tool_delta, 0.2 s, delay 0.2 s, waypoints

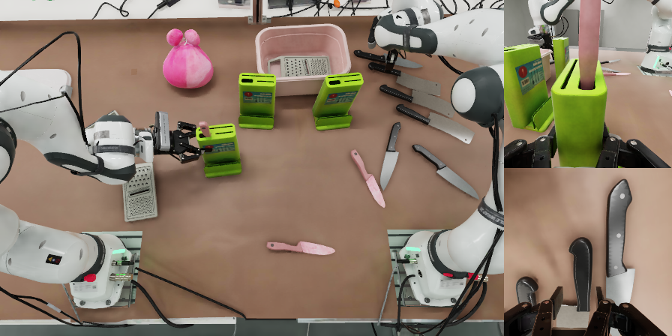R 531 990 760, 20 98 -7, 32 0 95, 44. L -153 901 392, 93 34 15, 16 0 -99, 49. Camera 1035, -1 95 32, 100 1 0

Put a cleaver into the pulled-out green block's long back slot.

R503499505500500500499 L499500500500500500460
